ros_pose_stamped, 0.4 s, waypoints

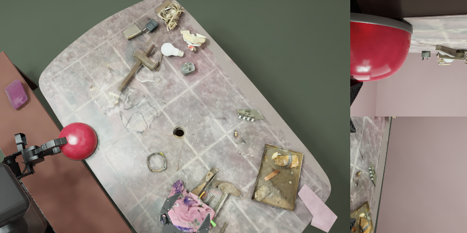R 485 -333 260, 92 28 -26, 29 -96 -1, 108. L 232 156 45, 96 -27 -3, 3 -1 100, 82. Camera 417 -301 1476, 15 19 -97, 79 -61 0
right_pose: {position: {x: 0.4850, y: -0.3332, z: 0.2598}, orientation: {x: -0.787, y: -0.112, z: -0.599, w: 0.093}}
right_gripper: {position: 0.1078}
left_pose: {position: {x: 0.2319, y: 0.1558, z: 0.0445}, orientation: {x: 0.574, y: 0.432, z: 0.420, w: 0.555}}
left_gripper: {position: 0.0817}

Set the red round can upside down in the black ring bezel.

left_pose: {position: {x: 0.2539, y: 0.1491, z: 0.1037}, orientation: {x: 0.631, y: 0.413, z: 0.359, w: 0.550}}
left_gripper: {position: 0.0408}
